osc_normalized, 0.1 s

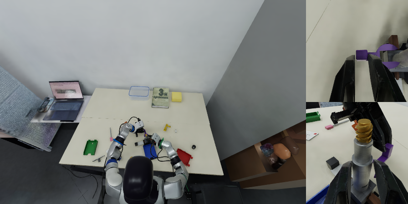R 334 10 89, 43 87 -25, 90 -44 0, 24. L 397 42 80, 23 -66 -72, -95 -32 -1, 13. Camera -48 -63 1021, 62 3 -79, 2 -100 -2

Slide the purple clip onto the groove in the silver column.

[0.000, 0.000, 0.000, 0.000, 0.000, 0.000, 1.00, -0.004, -0.002, -0.005, 0.018, -0.005, -0.001, 1.00]
